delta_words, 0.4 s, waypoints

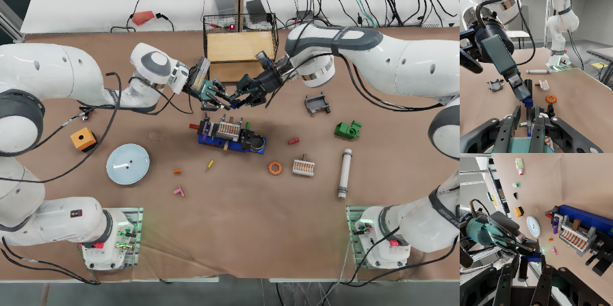R 8 793 472, -82 49 -30, 55 82 -16, 39. L -23 811 474, 84 48 -26, -28 -3 -96, 26. Camera 1055, -2 94 33, 100 2 0

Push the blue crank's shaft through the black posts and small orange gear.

R right 1 up 3 near 1 tipnear 1 cw 1 close 39 L left 18 up 8 away 7 tipaway 0 open 1
